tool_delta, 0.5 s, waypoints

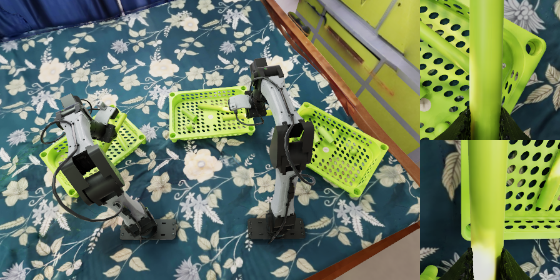R 134 815 561, -16 98 10, -13 -12 98, 21. L -396 827 481, 15 93 33, 95 -4 -31, 21. Camera 966, -2 88 48, 100 2 0

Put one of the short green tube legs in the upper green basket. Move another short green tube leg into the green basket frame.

R586543574505503490479 L408369489519502461479
